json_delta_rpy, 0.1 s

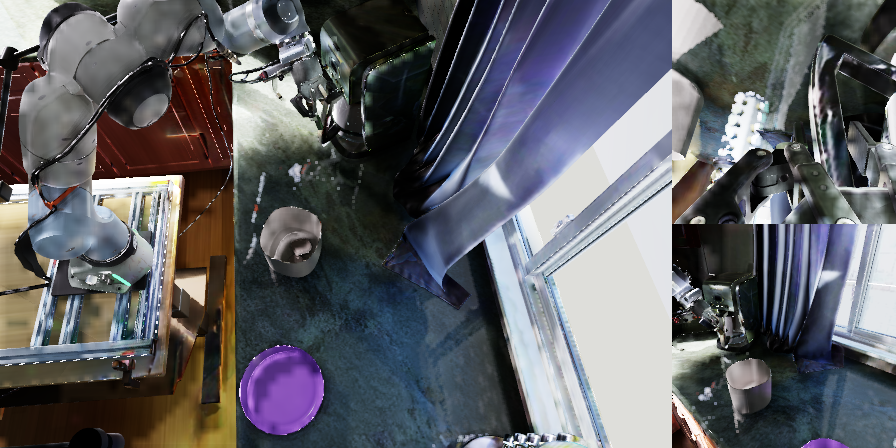R 548 268 135, 30 -62 -73, 79 59 -17, 38. Camera 520 -470 1023, 3 44 -89, 100 -7 0

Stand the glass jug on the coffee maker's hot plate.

{"arm": {"grip": 0.43}}
